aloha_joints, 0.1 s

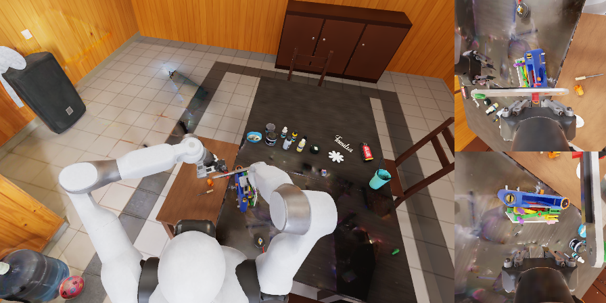R joints -74 -85 35 122 70 -14 -25, 468 -263 219, 47 -21 -86, 87 25 42, 26. L joints -66 -60 83 -101 -12 -18 47, 485 -71 273, 26 -45 -85, 2 89 -46, 16. Camera -119 -62 1162, 63 -1 -77, 1 -100 2
[-1.160, -1.042, 1.442, -1.759, -0.210, -0.319, 0.827, 0.18, -1.287, -1.478, 0.611, 2.124, 1.217, -0.247, -0.429, 0.29]

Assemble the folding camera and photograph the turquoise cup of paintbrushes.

[-1.158, -1.043, 1.445, -1.758, -0.200, -0.316, 0.818, 0.00, -1.287, -1.479, 0.609, 2.124, 1.217, -0.245, -0.429, 0.30]
